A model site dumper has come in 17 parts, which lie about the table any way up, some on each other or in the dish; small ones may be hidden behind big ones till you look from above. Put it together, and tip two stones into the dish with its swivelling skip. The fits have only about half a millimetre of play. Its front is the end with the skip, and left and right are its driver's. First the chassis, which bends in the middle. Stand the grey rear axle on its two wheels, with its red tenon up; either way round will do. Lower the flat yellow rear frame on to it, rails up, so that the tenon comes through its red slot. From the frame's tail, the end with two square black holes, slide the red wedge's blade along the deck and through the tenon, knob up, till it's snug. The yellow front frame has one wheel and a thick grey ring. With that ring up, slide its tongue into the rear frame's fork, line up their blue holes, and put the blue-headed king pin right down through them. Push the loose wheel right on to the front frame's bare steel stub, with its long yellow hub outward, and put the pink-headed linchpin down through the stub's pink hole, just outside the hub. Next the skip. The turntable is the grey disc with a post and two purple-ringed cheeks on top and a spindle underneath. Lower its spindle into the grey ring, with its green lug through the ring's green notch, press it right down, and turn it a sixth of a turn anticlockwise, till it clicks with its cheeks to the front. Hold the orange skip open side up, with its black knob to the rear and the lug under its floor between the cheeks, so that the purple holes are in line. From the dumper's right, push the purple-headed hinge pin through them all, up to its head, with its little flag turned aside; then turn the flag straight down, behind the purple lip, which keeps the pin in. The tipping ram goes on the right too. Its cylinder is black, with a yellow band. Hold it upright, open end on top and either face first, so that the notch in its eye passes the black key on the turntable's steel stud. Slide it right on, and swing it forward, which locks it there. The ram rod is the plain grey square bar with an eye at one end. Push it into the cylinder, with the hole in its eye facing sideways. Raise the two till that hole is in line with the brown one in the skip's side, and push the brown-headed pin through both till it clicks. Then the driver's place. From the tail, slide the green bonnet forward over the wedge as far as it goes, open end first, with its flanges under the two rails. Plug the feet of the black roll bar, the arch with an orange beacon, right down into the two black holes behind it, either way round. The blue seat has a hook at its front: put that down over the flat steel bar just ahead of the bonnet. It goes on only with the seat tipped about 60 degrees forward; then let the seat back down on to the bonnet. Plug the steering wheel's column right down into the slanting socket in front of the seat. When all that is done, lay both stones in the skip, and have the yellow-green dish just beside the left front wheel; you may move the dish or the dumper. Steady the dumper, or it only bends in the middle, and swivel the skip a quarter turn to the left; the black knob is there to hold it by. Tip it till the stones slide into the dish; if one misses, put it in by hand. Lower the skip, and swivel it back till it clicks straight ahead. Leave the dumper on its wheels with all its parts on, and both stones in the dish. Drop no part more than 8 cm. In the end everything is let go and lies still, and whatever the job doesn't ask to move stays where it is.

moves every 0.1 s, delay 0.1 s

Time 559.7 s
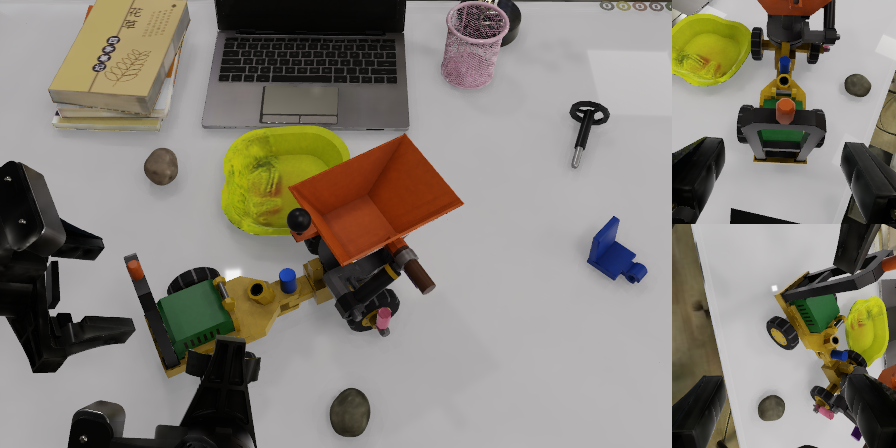C555 R474635296478580556515447583078 L450636326564571531543501410075

R500491501
R500484501
R505475510502499496460
R510471519503498493460
R517480529504497489470
R522490536504497486489
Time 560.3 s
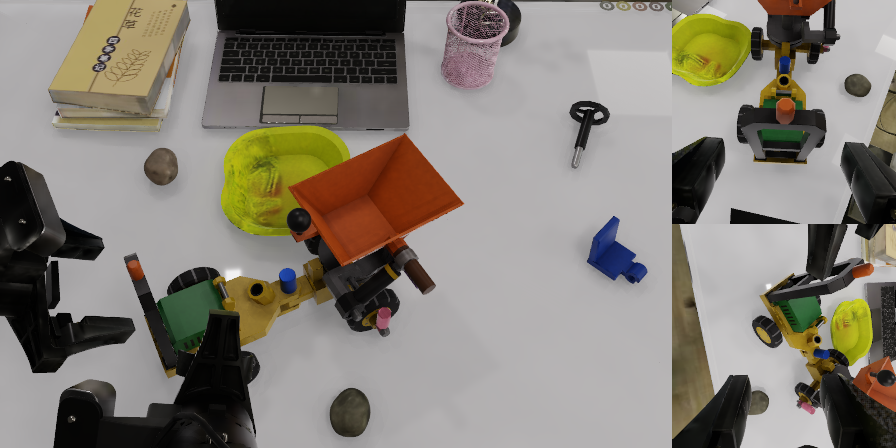C555 R475628299480579558511443582040 L450636326564571531543501410075

R523498537504496486500
R524501538504496485500
R525503538504496484500
R526503539505496484500
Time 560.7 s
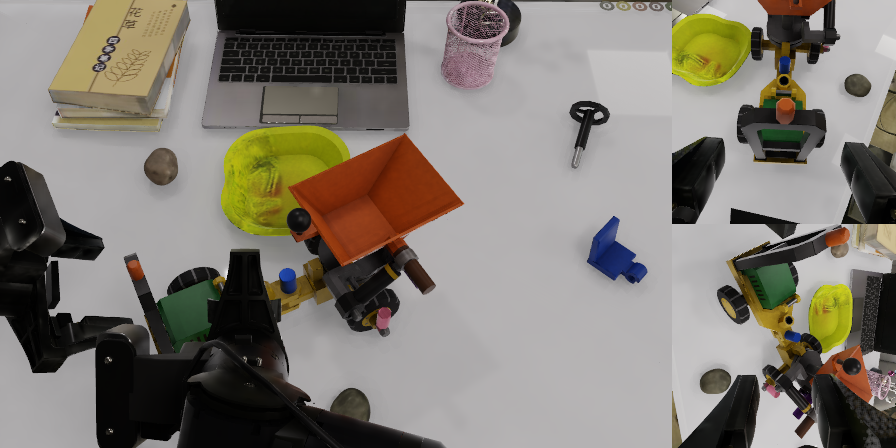C555 R482627311490579560499439579033 L450636326564571531543501410075

R528503539504496483500
R530503538504496483500
R530504537503495483500
R531504535502495483500
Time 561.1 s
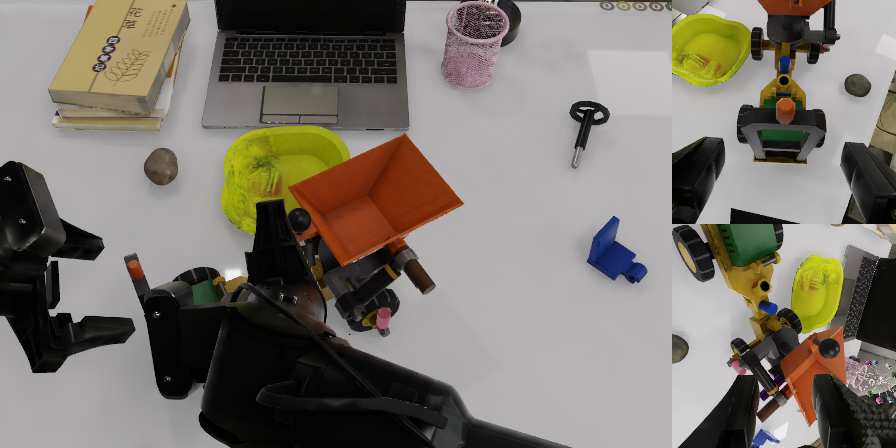C555 R491627322501577564485437577033 L450636326564571531543501410075

R533505534501495482500
R531505531501496483500
R532505530500496483500
R534505529500496483500
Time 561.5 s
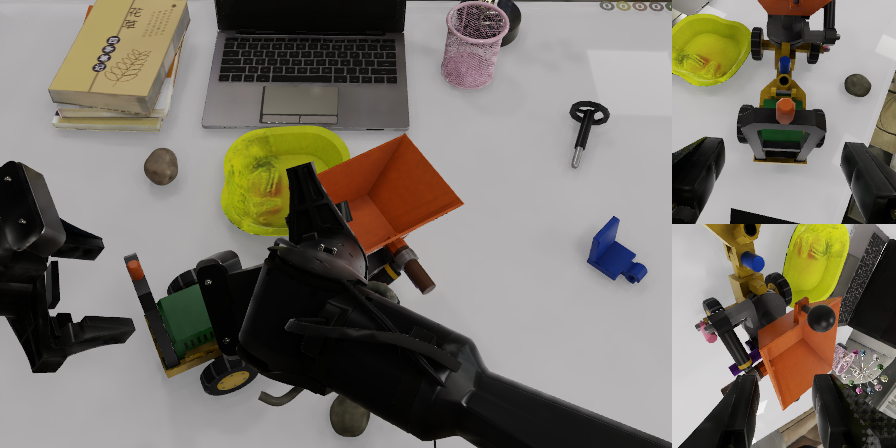C555 R501628333512575565471440575033 L450636326564571531543501410075

R528504523499496486500
R531503522499496485500
R534503523498496484500
R527503518498497487500
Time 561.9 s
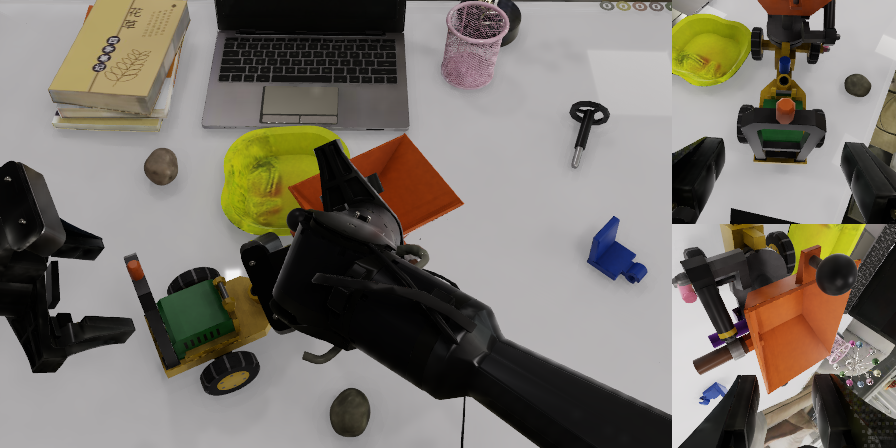C555 R510629340520574565460446574033 L450636326564571531543501410075

R530503518498498487500
R534504519497497485500
R528503516498498488500
R531503516497497486500
